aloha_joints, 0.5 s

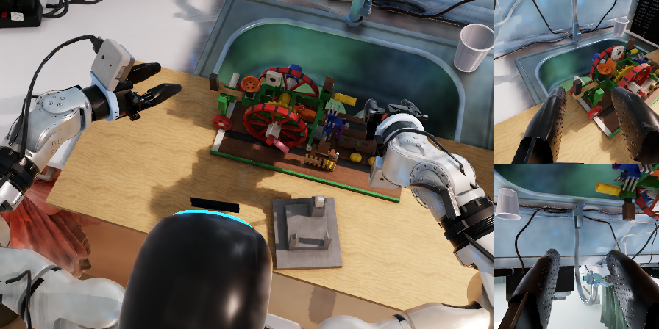R joints -73 -79 56 -8 -61 -31 38, 393 -180 196, 84 7 -54, -7 100 1, 43. L joints -66 84 -61 7 -88 14 -28, 390 160 194, 71 -65 -28, -67 -74 5, 42. Camera -90 -50 860, 47 8 -88, 16 -99 0
[-1.150, 1.463, -1.060, 0.125, -1.531, 0.248, -0.490, 0.54, -1.271, -1.378, 0.975, -0.144, -1.071, -0.543, 0.657, 0.55]

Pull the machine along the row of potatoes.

[-1.150, 1.463, -1.060, 0.125, -1.531, 0.248, -0.490, 0.54, -1.266, -1.385, 0.960, -0.141, -1.076, -0.547, 0.655, 0.57]
